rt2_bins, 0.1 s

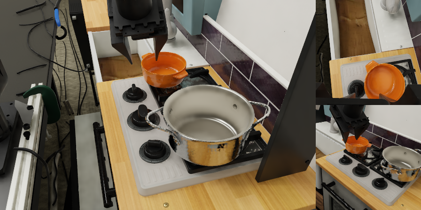R 298 18 99, 18 51 -84, 98 -16 11, 45. Camera 210 -445 343, 19 77 -61, 97 -24 0

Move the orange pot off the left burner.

0 129 131 122 128 128 128 99
